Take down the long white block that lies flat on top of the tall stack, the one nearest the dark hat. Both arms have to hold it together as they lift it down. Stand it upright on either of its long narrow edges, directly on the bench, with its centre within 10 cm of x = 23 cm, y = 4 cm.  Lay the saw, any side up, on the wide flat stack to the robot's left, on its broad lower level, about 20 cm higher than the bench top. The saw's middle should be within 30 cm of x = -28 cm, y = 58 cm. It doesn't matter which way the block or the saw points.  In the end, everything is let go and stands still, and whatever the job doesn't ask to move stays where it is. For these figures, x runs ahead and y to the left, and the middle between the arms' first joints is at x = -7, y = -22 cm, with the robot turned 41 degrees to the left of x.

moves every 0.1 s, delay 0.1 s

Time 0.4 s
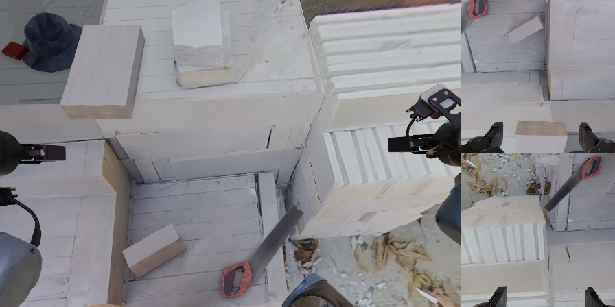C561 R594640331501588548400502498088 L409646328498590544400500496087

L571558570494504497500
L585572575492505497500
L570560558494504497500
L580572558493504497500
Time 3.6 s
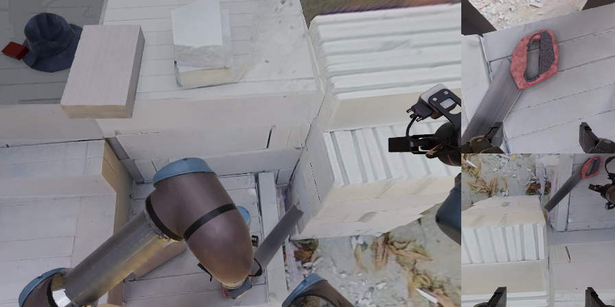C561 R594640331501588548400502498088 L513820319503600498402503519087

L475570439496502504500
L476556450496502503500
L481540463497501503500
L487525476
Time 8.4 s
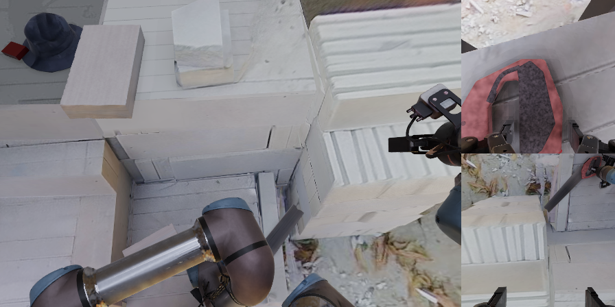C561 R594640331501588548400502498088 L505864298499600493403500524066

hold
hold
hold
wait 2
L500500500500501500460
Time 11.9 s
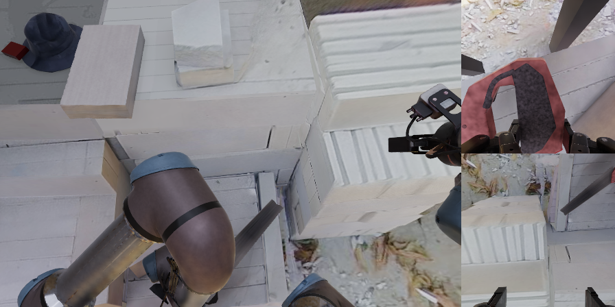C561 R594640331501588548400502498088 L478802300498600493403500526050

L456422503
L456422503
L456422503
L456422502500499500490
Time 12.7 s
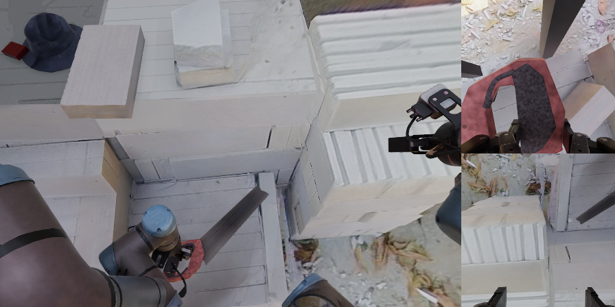C561 R594640331501588548400502498088 L459768301498600493403500525050

L496494500
L498497500
hold
hold
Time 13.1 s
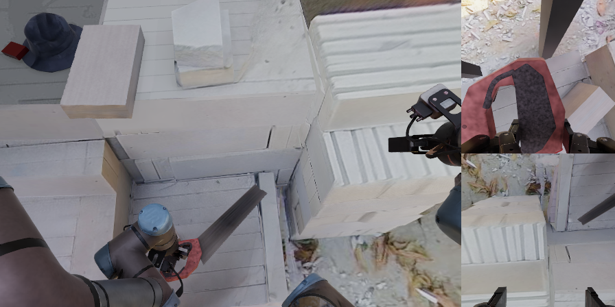C561 R594640331501588548400502498088 L458766301498600493403500525050

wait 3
L500501502
L497502506
L492503513
L485505522500501500490
L477507530
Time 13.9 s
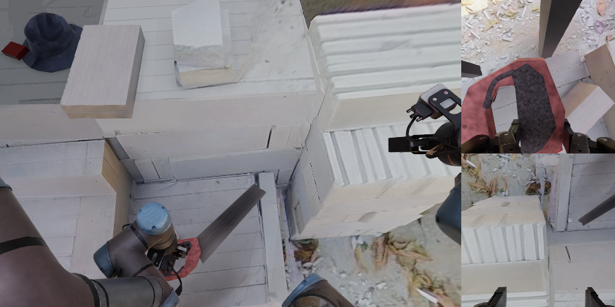C561 R594640331501588548400502498088 L457766302498600493403500525050

L468510538500502499490
L458512546501503499490
L446515551501503499490
L434518556501503499490
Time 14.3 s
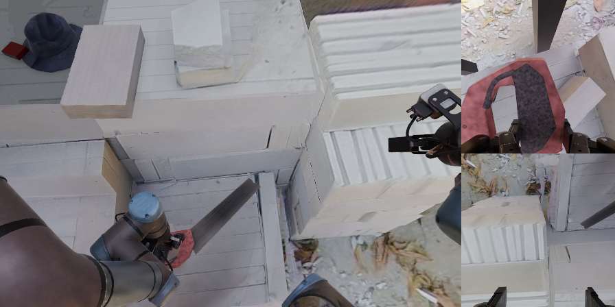C561 R594640331501588548400502498088 L450768311499600494403501526050

L421521557501503499490
L407524556501504499490
L393527552501504499490
L380530546501504499490
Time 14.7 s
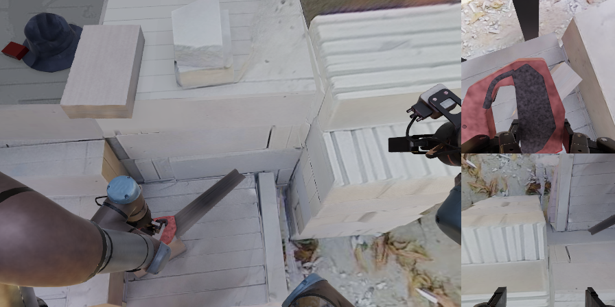C561 R594640331501588548400502498088 L432773325500600495404501529050

L404523532501503499490
L395526524501503499490
L386528515501504500490
L369533506501504500490
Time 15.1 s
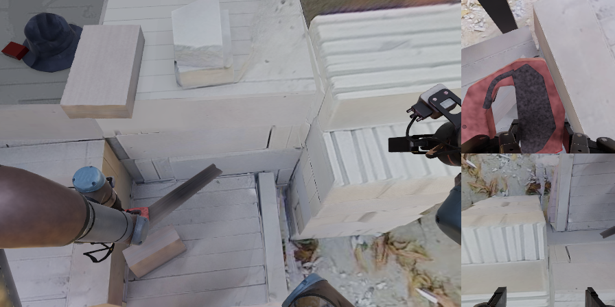C561 R594640331501588548400502498088 L407779334500600495405502531050

L393527502501503500490
L384530492500503500490
L377533480500503500490
L402526481
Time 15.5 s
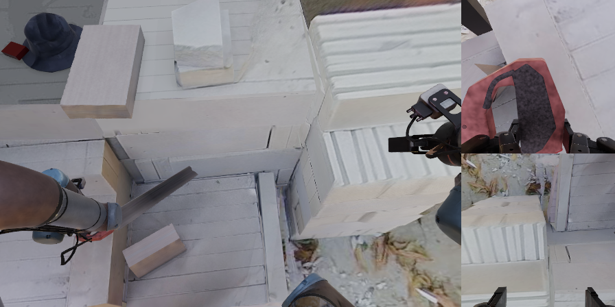C561 R594640331501588548400502498088 L378786335500600496406501534050

L392530469500503500490
L387533457500503500490
L410527463
L402530451500503500490
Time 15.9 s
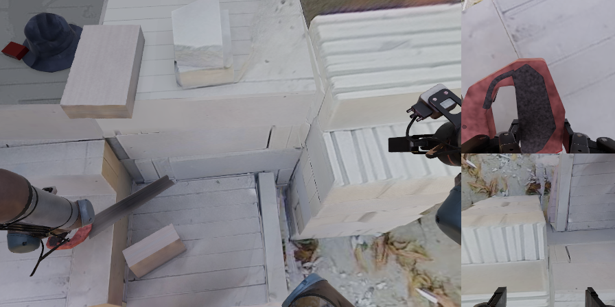C561 R594640331501588548400502498088 L352793328500600496407501536050

L400532441500503501490
L395535428500503501490
L418528440
L422529434499503500490
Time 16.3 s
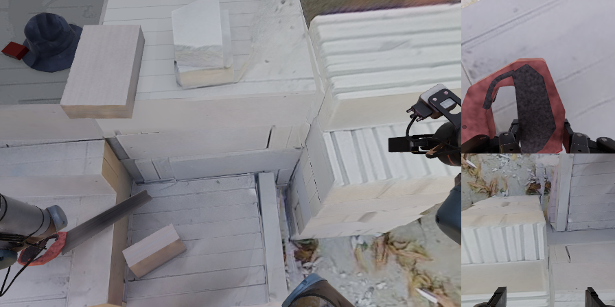C561 R594640331501588548400502498088 L328801315499600496408501538050

L428529431
L430529427
L436528426499502500490
L445525431
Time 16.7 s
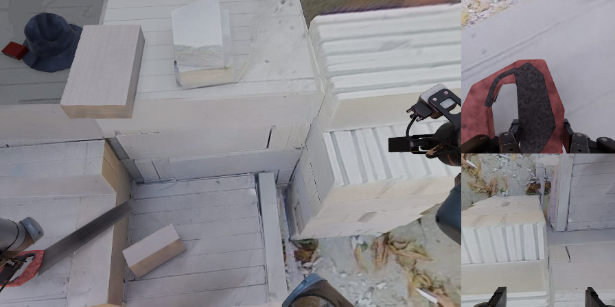C561 R594640331501588548400502498088 L310807299499600496408501540050

L457521442499502500490
L470516456
L481510472
L489506484
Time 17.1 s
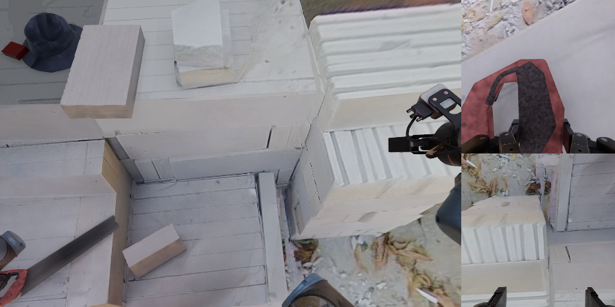C561 R594640331501588548400502498088 L299813285499600495409501541050

L494503492
L497502496
L499502498
hold
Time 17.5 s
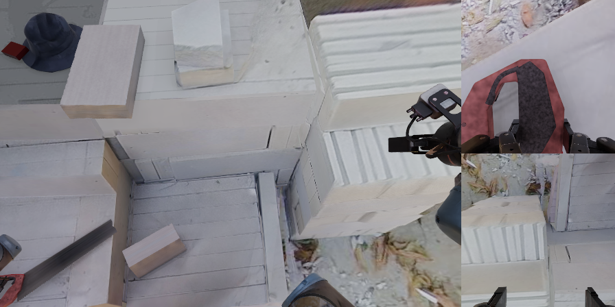C561 R594640331501588548400502498088 L297813282499600495409501542050

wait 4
L500501500
L500502500500500501490
L500503500
L500504501499500502490
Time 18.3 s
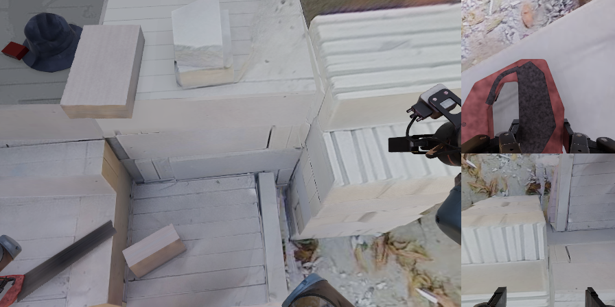C561 R594640331501588548400502498088 L297814282499600495409502542050

L500504501
L501504500
L501504500499500502490
L501504500
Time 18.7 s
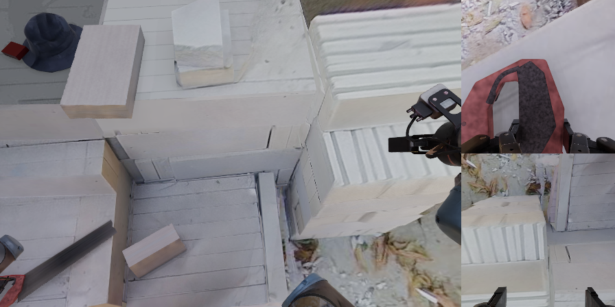C561 R594640331501588548400502498088 L297815282498600494409501542050

L501504500
L500504500499500502490
L500504500
L500504499
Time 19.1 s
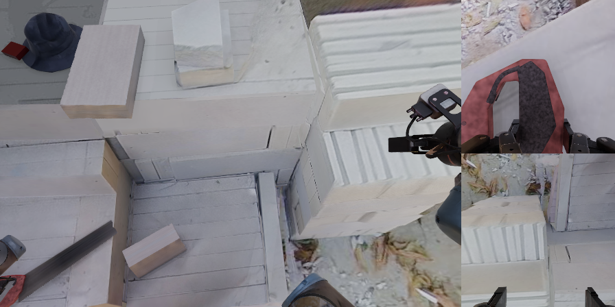C561 R594640331501588548400502498088 L297816282496600493409500542050

L500504499499500502490
L501504499
L501504500
L501505500499500502490
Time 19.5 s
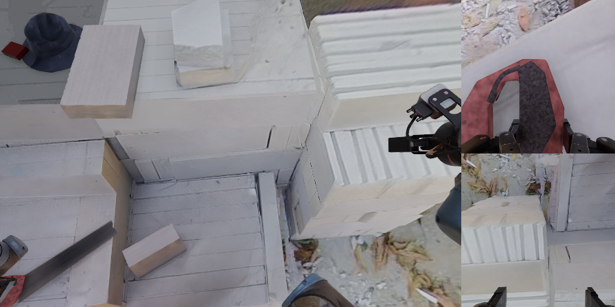C561 R594640331501588548400502498088 L296817282495600493409499542050

L501505500
L500504500
L500504500
L500504500
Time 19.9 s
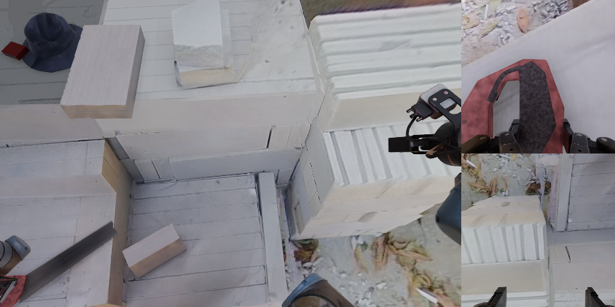C561 R594640331501588548400502498088 L297818282494599492409498542050

L500504500
L500504500
L500504500
L500503500
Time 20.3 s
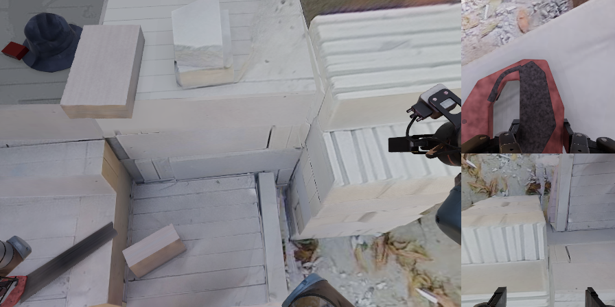C561 R594640331501588548400502498088 L297819282494599492409498542050

L500503501
L499503501
L499503501
L499503501
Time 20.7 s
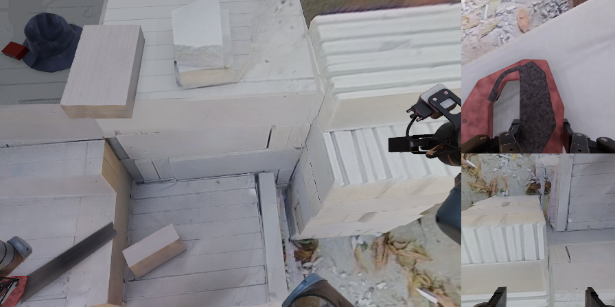C561 R594640331501588548400502498088 L297820282494599492409498542050

L499503501
L500503500
L500503500
L500503500
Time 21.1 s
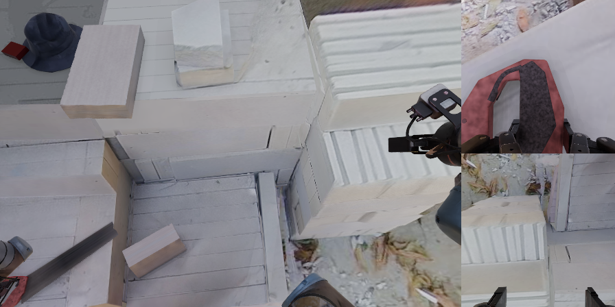C561 R594640331501588548400502498088 L297821282494599492409498542050

L500503500
L499503501
L499504501
L499503501
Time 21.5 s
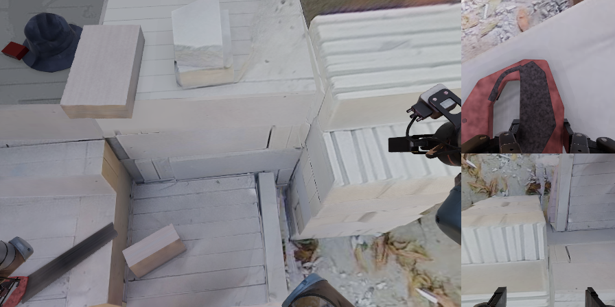C561 R594640331501588548400502498088 L297822282494599492409498542050

L499503501
L500503500
L500500500
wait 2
L501498500
L501498500
L501498500500500500516
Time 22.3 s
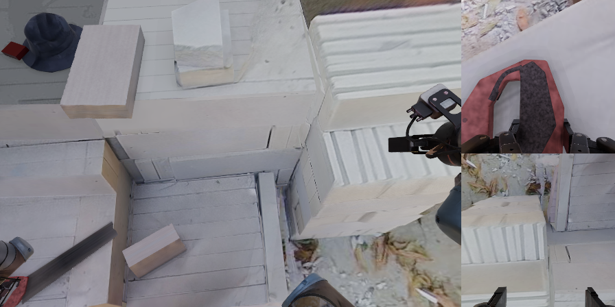C561 R594640331501588548400502498088 L297822282493599492409497542050

L500498500500500500516
L499498501500500500516
L499498501500500500516
L499499501500500500515
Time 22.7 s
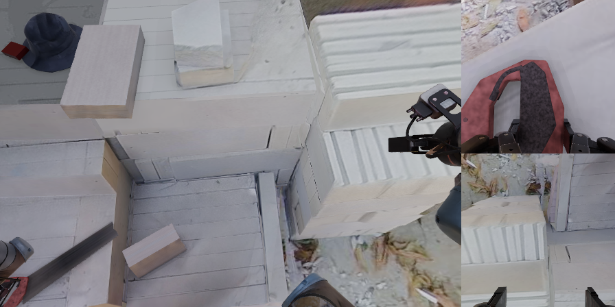C561 R594640331501588548400502498088 L297822281494599492409498542058

hold
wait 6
L501486500
L502470501
L503451501
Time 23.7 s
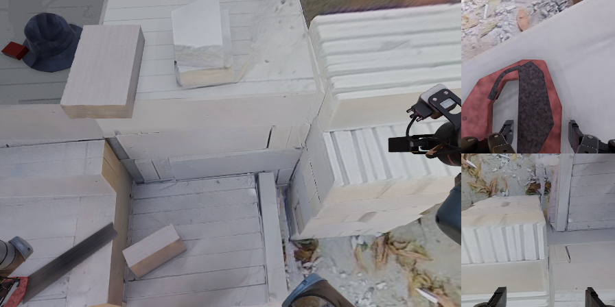C561 R594640331501588548400502498088 L297821282494599492409498542066

L502436502
L502447501
L502462500
L502478500
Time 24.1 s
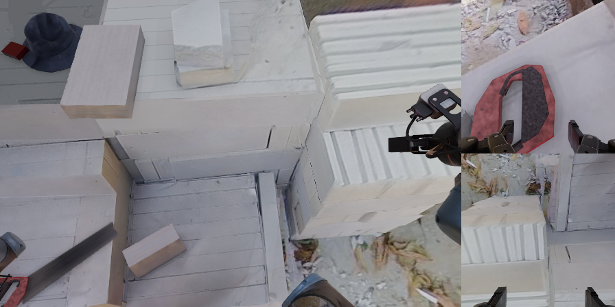C561 R594640331501588548400502498088 L297808282494599492409498542066

L501489500
L501494500
L501497500
hold
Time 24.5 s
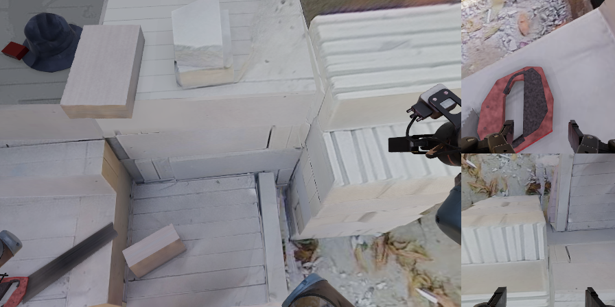C561 R594640331501588548400502498088 L297804282494599492409498542066

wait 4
L499500503
L497498512503501502500
L495494527508503503500
L492488547514505505500
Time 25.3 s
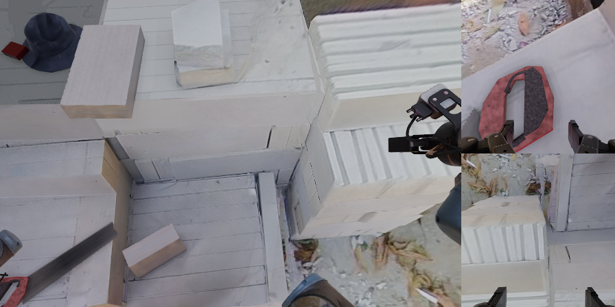C561 R594640331501588548400502498088 L297804284493599493409497542066

L491481566520508507500
L491471585525510509500
L494460601530513511500
L498448615535516513500
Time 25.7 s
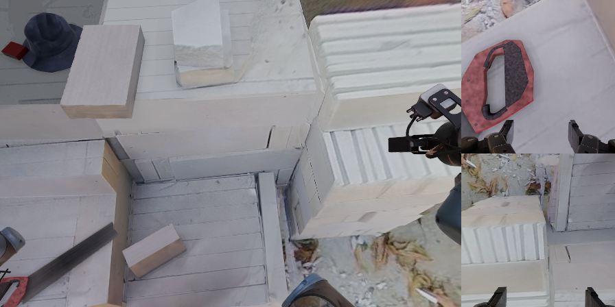C561 R594640331501588548400502498088 L296800297488599507412486546066

L505434625539519514500
L506445598531516512500
L514435600533518513500
L523423601535521514500
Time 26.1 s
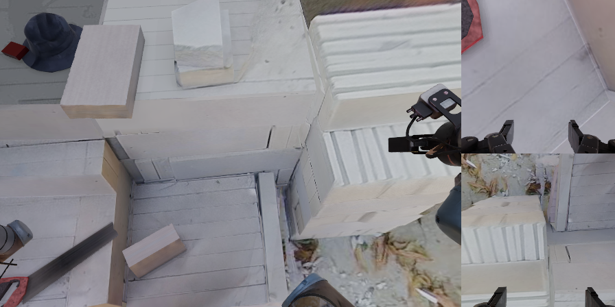C561 R594640331501588548400502498088 L296787324481591537421463550066

L521437580528517511500
L531423585532521513500
L543412585534524515500
L537427567528519512500
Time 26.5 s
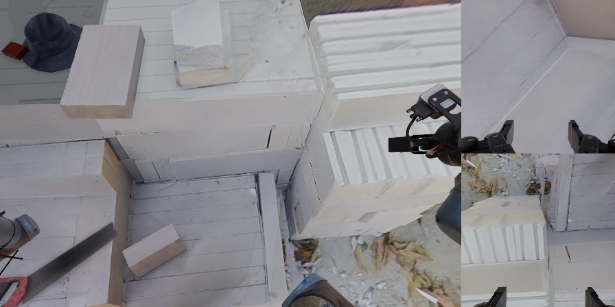C561 R594640331501588548400502498088 L301771346481576562434443549066

L549416568531522514500
L560409563533525516500
L574399560536528518500
L561419545529523515500
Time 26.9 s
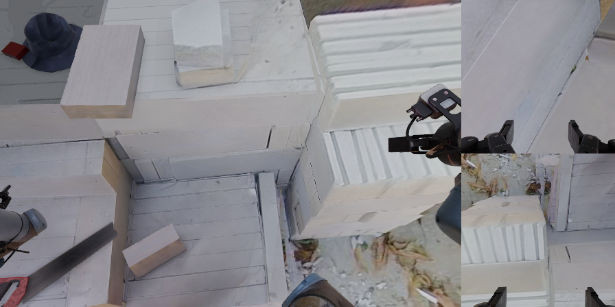C561 R594640331501588548400502498088 L313751363487554583450424542066

L568418537529524516500
L573420528529524516500
L579419521530525518500
L582423514530525518500
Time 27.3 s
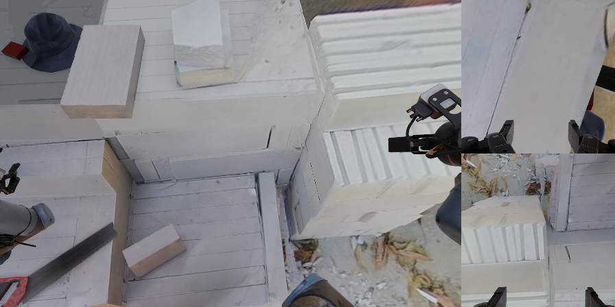C561 R594640331501588548400502498088 L329731373500530595469409529066

L579431506527524518500
L571442500524521516500
L558455497519517513500
L543468496514512510500
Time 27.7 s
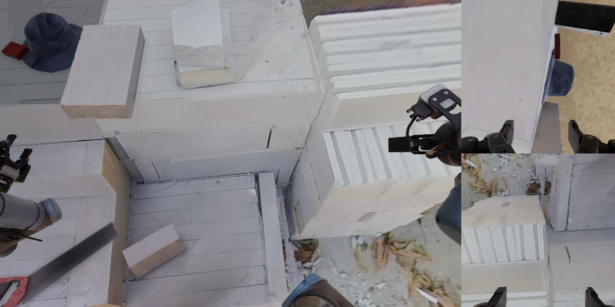C561 R594640331501588548400502498088 L348714376517509598487402511066

L527480497509508506500
L516489498505504504500
L508494499503502502500
L504497500
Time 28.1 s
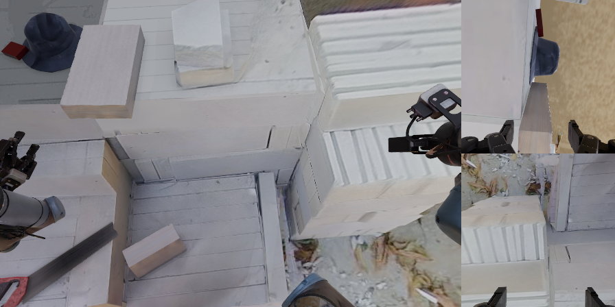C561 R594640331501588548400502498088 L356708375524501597493400503066

L502498500
hold
hold
hold
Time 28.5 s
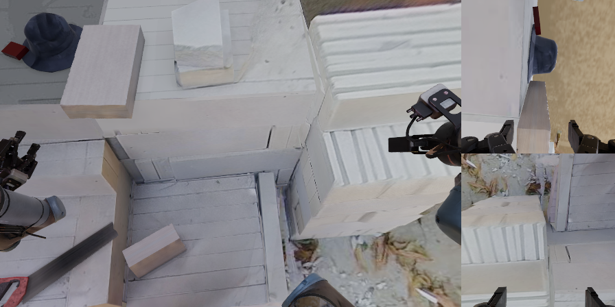C561 R594640331501588548400502498088 L357707375524501597494400502066

R499500502
R497499508
R494499518500499500500
R489498531501498500500
R481498545501497500500
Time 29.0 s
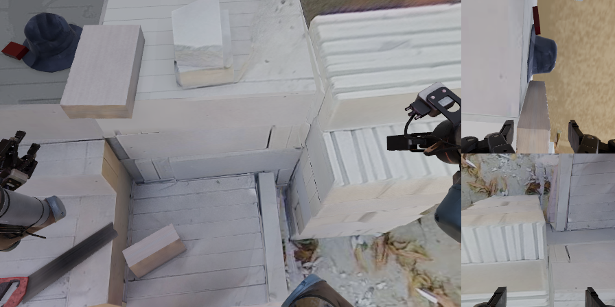C561 R594640333500588548400502498088 L357707375525500597494400502066

R470499559502496501500
R457501572503496501500
R440504584504495502500
R420508593505495503500
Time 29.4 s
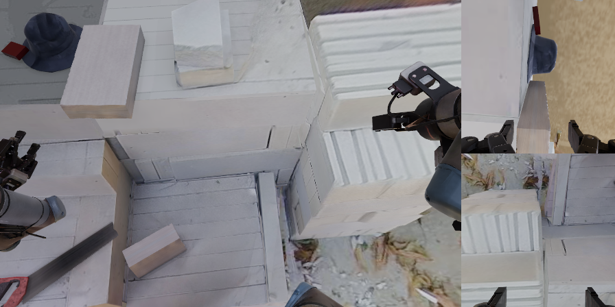C561 R586640348498587549400501495088 L357707375525500597494400502066

R432507573504496502500
R413512576504495503500
R391517576505495504500
R408515560504496504500
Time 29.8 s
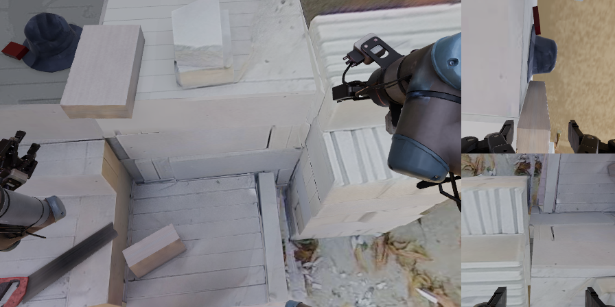C561 R570642365495585552400499491088 L357707375525500597494400502066

R383521561505495506500
R410516542504496505500
R381523543505496506500
R351530538506495508500
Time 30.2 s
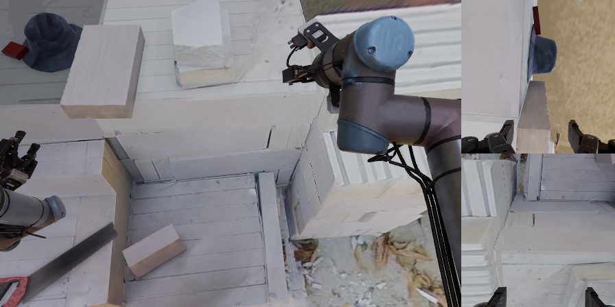C561 R545646380489583554401496487088 L357707375525500597494400502066

R373526528505496507500
R346534519505495509500
R384526510504496507500
R357533499504495509500
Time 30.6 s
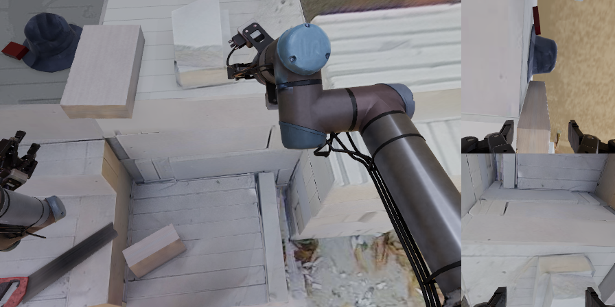C561 R513653388482580557402490483088 L357707375525500597494400502066

R391526496503496507500
R362534483503496510500
R395527484502497508500
R369535469503496510500
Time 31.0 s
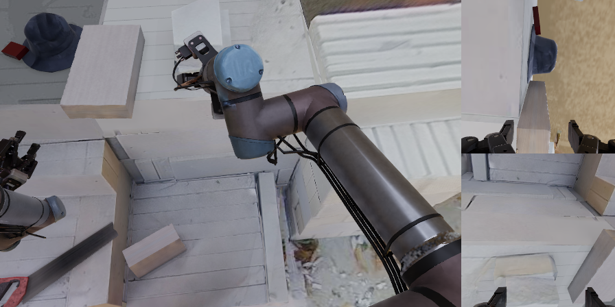C561 R483660387475577559403484480088 L357707375525500597494400502066

R400527473502497508500
R378535458502496510500
R407527465501497508500
R389534451501496510500
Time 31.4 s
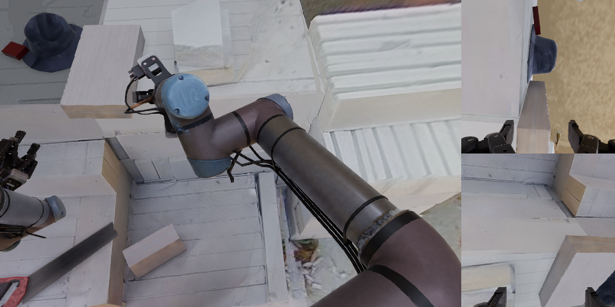C561 R456668380468574560405477476088 L357707375525500597494400502066

R381538438500495511500
R404532448500496509500
R403534440500496509500
R412532439500496509500
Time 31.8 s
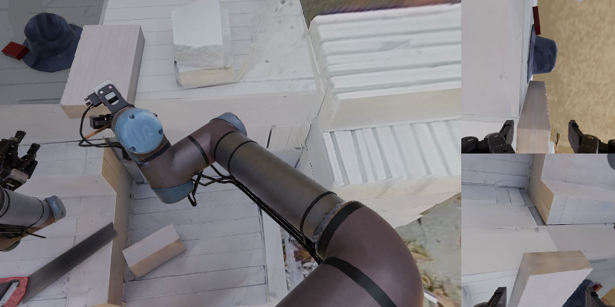C561 R427677367459570558409469473088 L357707375524500597494400502066

R421530441500496508500
R438524451499497507500
R458516466499498505500
R475510479
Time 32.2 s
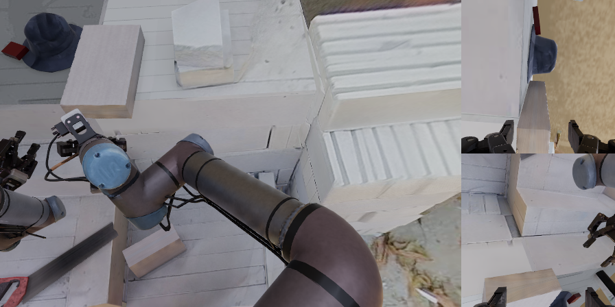C561 R411683355453568557412464470088 L357707375524500597494400502066

R487505489
R493503495
R497501498
R498501499
